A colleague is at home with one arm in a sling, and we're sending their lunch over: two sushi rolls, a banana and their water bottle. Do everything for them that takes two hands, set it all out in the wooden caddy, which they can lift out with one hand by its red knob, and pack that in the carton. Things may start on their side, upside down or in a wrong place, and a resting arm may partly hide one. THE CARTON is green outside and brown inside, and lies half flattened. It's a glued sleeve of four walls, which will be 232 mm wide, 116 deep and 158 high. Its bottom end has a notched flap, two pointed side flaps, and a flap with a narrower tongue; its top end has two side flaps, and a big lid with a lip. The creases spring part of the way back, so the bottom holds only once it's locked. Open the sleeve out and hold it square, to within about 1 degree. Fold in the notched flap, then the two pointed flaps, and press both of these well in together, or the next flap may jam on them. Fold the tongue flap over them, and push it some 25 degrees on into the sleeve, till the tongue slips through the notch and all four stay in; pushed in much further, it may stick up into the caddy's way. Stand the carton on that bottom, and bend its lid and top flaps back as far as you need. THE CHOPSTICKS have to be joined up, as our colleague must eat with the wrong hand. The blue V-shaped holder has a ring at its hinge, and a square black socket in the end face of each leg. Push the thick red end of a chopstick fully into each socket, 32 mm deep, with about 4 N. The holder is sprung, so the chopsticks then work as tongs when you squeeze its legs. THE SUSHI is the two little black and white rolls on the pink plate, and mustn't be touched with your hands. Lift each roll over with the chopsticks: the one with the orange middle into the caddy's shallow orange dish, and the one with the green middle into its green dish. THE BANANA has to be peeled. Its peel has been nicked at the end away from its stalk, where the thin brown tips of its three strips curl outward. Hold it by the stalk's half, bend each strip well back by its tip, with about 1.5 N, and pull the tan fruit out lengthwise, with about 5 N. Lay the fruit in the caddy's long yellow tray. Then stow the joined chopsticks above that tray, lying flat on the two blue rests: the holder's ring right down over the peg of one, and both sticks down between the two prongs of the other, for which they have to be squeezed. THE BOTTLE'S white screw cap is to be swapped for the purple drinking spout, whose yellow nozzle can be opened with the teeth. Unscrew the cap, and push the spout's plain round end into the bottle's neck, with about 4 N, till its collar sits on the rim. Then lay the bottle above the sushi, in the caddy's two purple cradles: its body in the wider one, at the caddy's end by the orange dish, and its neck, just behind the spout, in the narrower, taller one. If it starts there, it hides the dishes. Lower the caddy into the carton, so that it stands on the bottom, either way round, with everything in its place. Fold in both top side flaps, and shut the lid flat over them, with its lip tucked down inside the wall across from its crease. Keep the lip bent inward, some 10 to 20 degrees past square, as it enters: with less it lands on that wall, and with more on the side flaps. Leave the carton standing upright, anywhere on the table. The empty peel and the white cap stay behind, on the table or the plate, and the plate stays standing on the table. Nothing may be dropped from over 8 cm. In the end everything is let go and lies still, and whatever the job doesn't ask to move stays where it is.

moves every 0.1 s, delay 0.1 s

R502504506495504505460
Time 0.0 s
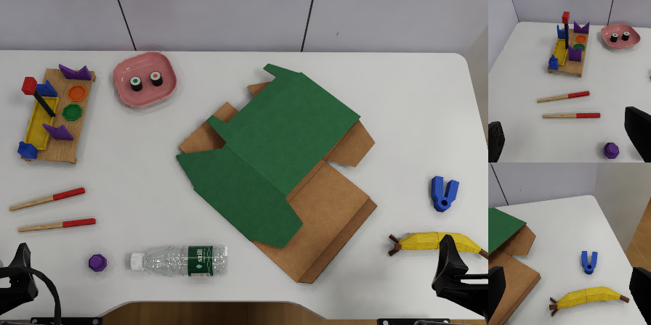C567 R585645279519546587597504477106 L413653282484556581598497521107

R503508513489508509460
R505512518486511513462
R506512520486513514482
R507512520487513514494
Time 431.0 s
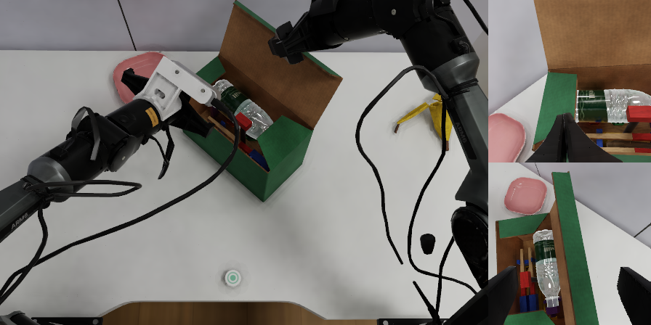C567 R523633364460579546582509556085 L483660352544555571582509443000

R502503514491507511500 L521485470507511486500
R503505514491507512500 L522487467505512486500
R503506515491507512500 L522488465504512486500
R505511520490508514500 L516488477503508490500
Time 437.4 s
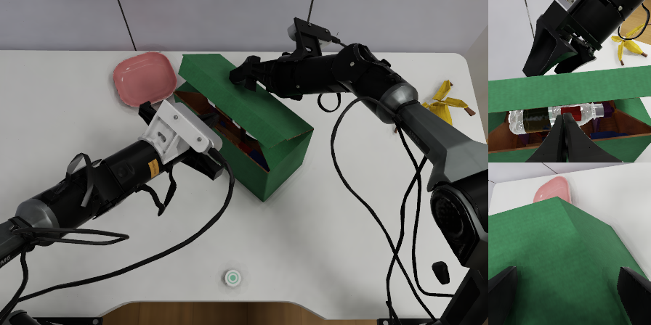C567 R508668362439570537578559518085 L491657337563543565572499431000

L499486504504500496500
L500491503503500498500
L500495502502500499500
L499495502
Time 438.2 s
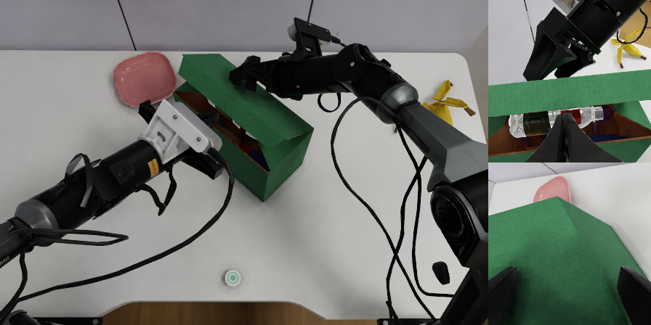C567 R508668362439570537578559518085 L491656337563542565572499431000

L499495503
L499495503
L499495503
L499495503
L499496502
L499496502
L500496502
L500496501
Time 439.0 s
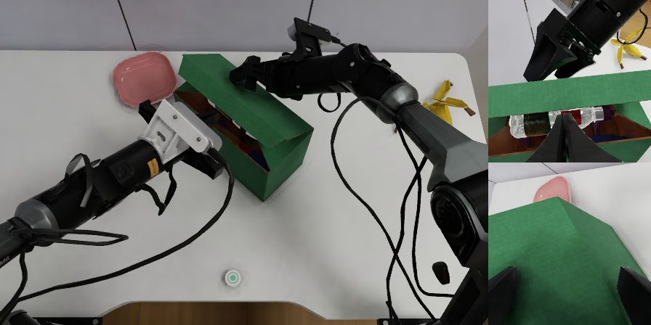C567 R508668362439570537578559518085 L491656337563542566572499431000

L500496501
L500496501
L500496501
L500496501
L500497501
L500496501
L500497501
L500497501
L500497501
L500497501
L500497501
L500497501
L500497501
L500497501
L500497501
L500497501
L500497501
L500497501
L502497503
L504497505
L505496506
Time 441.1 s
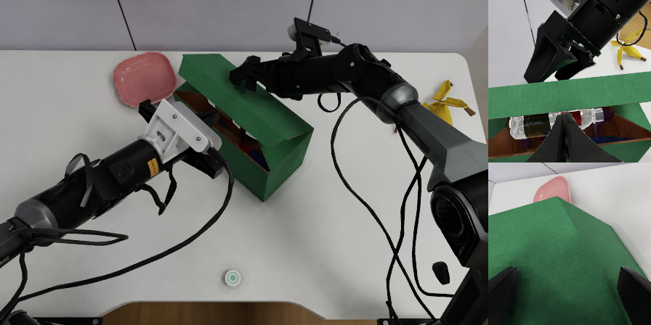C567 R508668362439570537578559518085 L492655337563541566572499431000

L504498506
L503501504
L502502503
L501502503
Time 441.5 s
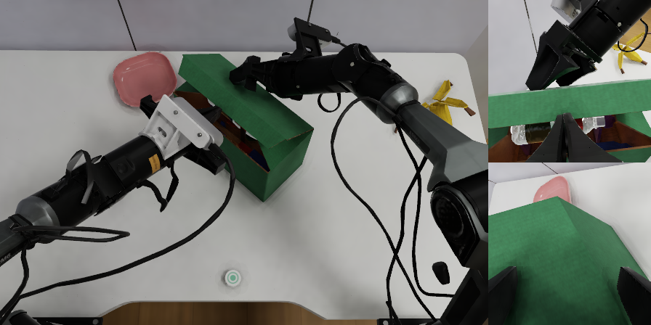C567 R508668362439570537578559518085 L492654338564540566572499431000

L501502503
L501502502
L501503502
L501503502
L501502502
L501503502
L501503502
L501503502
L501503502
L501502502
L501503502
L501502502
L501502502
L501501502
L501501502
L500502501
L500502501
L500502501
L500502501
L500502501
L501502501
L501503500
L501504500
L501504500
L501504499
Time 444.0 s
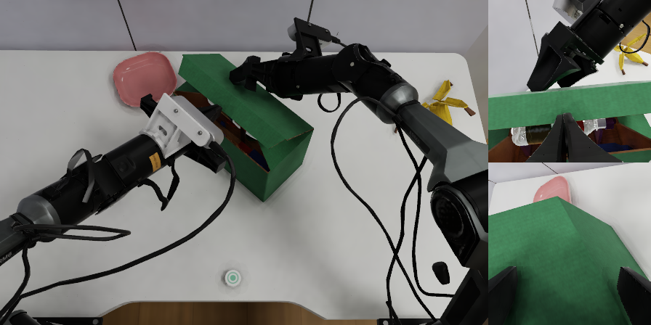C567 R508668362439570537578559518085 L492654339563539567573499431000

L501504499
L501504499
L501505499
L502504499
L501504499
L501504499
L502504499
L501505499
L501505499
L502504499
L502504499
L501504499
L501504499
L501504499
L502505499
L502504499
L501504499
L501504499
L502504499
L502504499
L502504499
L502504498
L501504499
L501503499
L501503499
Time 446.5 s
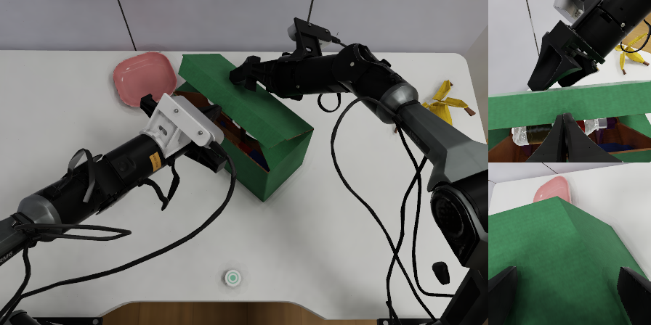C567 R508668362439570537578559518085 L492654339563540567573499432000

L502504498
L502506497
L502505497
L502505497
L502504497
L502504497
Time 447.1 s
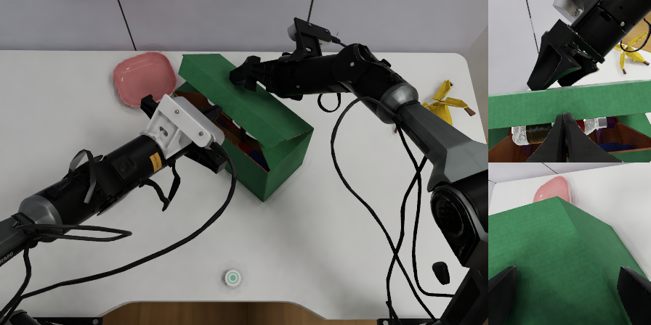C567 R508668362439570537578559518085 L492655339563540567573499432000

L501504498
L501504498
L501504498
L501505498
L501504498
L501504498
L501503498
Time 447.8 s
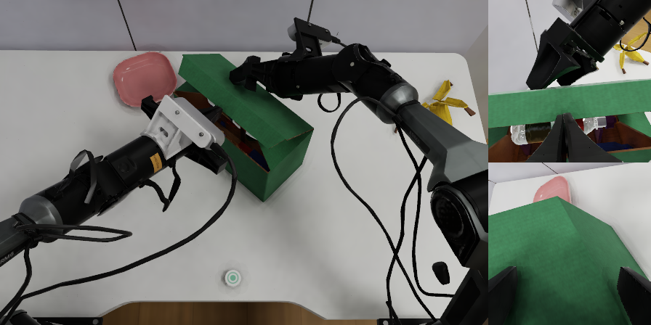C567 R508668362439570537578559518085 L492655339563540567573499432000

L501503498
L501503498
L501502498
L501502498
L501502499
L501501499
L501501499
L501501499
L501502499
L501502499
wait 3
L503501502
L504501505
L505501506
L506498508
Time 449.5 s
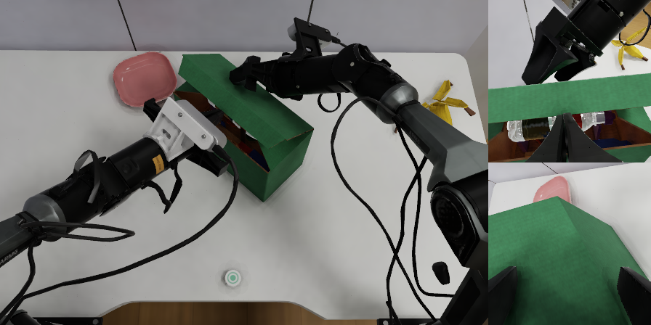C567 R508668362439570537578559518085 L493658339563542566572499431000

L507496509
L508496509
L506496508
R497501498 L504497506
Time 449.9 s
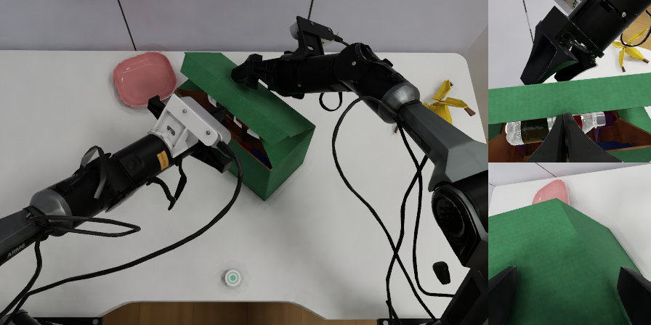C567 R509667362439569538579559518085 L495657340563541566572499431000

R497501497 L502498505
R497501497 L502497504
R497501497 L502497504
R497501497 L502498504
R497501497 L502497504
R497501498 L502497504
R497501498 L502498504
R498501498 L502498504
R498501498 L502497504
R497501498 L502497504
R498501498 L502498504
R498501498 L502498504
R498501498 L502497504
R498501498 L502497504
R497501498 L502498504
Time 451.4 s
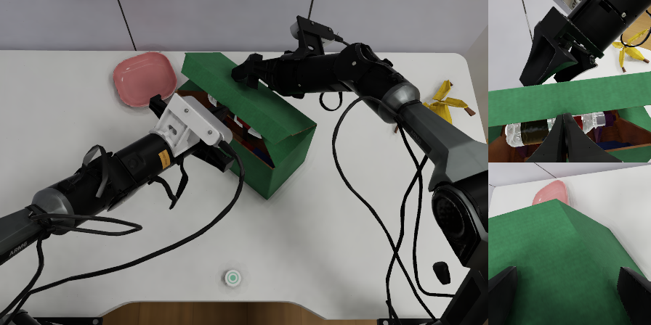C567 R509667362439569538579559518085 L495657340563541566572499431000

R498501498 L502497504
R498501498 L502497504
R498501498 L502497504
R498501498 L502497504
R498501498 L502498504
R498501498 L502498504
R498501498 L502497504
R498501498 L502497504
R492502493498495500500 L502500505499498500500
R488503488497492500500 L503502506499496501500
R488503489497492500500 L503502506499497501500
R488506486497493500500 L504502508
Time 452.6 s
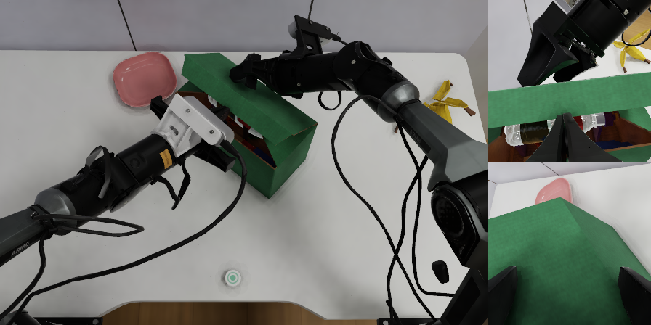C567 R508667362438569537578559520085 L495658341562541567574499432000

R488507484496493500500 L504502509
R487509482495493500500 L505502509
R487508482495493500500 L504499507
R485509480494493501500 L504499507
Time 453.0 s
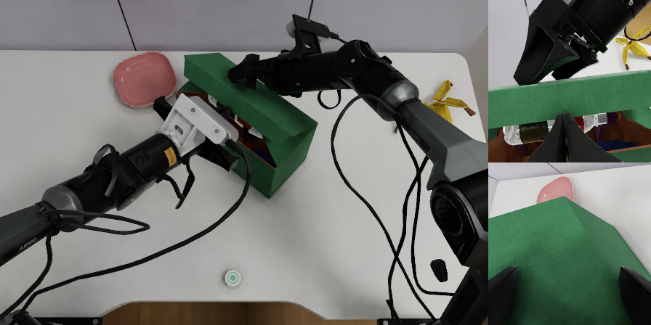C567 R507666362437569536578559521085 L496660342561543566574499433000

R484510478493492501500 L504499508
R482510476493492501500 L505499508
R481510474492492501500 L505499508
R481511474491492501500 L504498508
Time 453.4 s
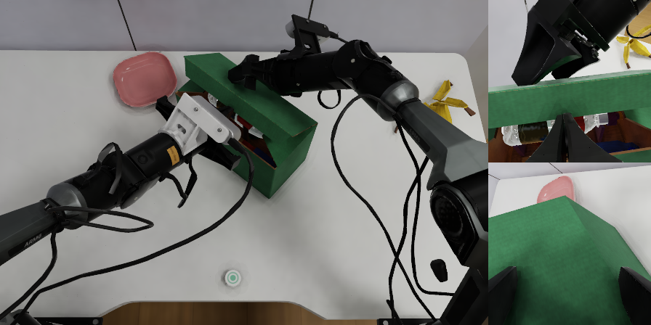C567 R507666362437569536578559523085 L497661343561543566574499433000

R481511474491492501500 L503497507
R481510474492492501500 L503496506
R481510474492492501500 L502496505
R481511474491492501500 L502496505
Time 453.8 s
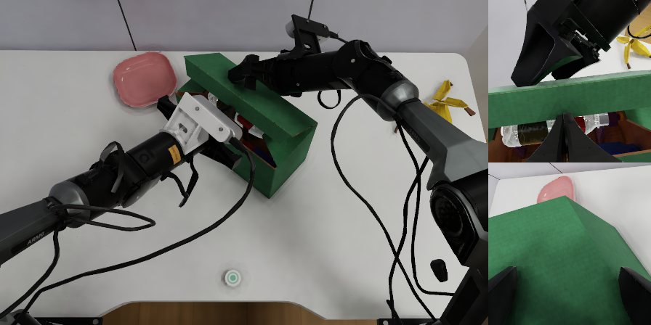C567 R507666362437569536578559523085 L497661343561543566574499433000

R481511474491492501500 L502496506
R481510474492492501500 L502496505
R481510474492492501500 L502496505
R481511474491492501500 L502496506
R487511481493493500500 L502497505501498499500
R493512487495494500500 L502497504
R498513493496495499500 L502497503501498498500
R503514499498496498500 L501497502502498498500
R502514498497496498500 L501497501
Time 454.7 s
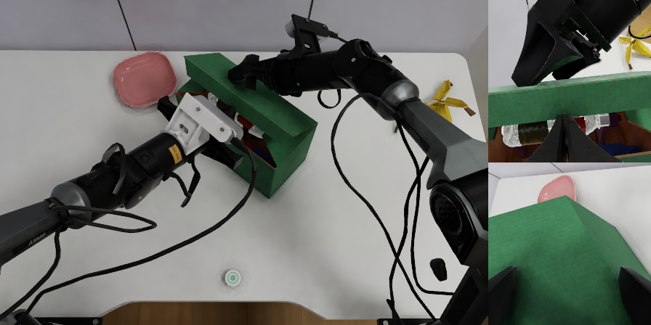C567 R507667362437569535577559524085 L497662343560543568575499434000

R502517497497497498500 L500500501504499497500
R503520497497498498500 L500503500506499495500
R503524497497498498500 L499506500507499493500
R504527497496499498500 L499508499508500493500
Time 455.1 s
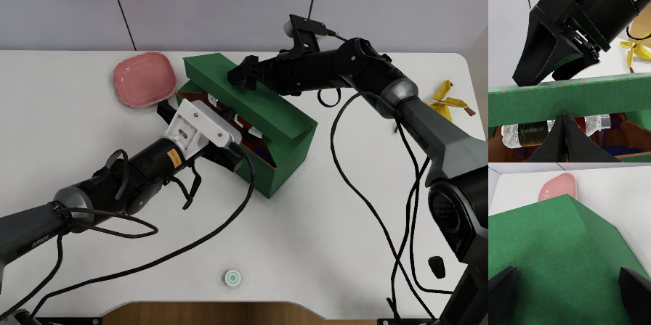C567 R507667362436569534577558527085 L497662343561538570576499435000

R504528497495500498500 L498508499507500494500
R505529497495500498500 L498508500507500495500
R504528497495501498500 L498507500505500496500
R504528496495501498500 L498506501505499496500
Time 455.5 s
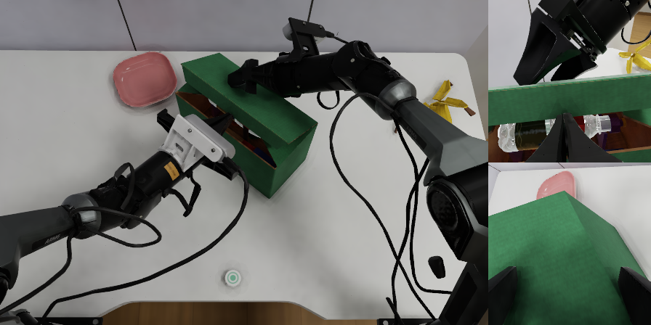C567 R507669362436569534577557528085 L496666341563528572575499434000

R505528496494501498500 L498506501506499496500
R505528496494500497500 L498505501506500496500
R504526496494500497500 L499501502504500497500
R504524496495501498500 L499498503
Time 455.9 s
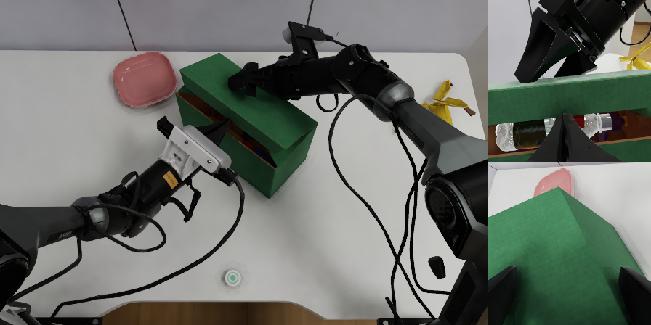C567 R507671362436569534577557528085 L496668341564522573575499434000

R504522496495501498500 L500497503
R504523496495500498500 L500496503
R504522496495500498500 L500496503
R504522496495500498500 L500496503
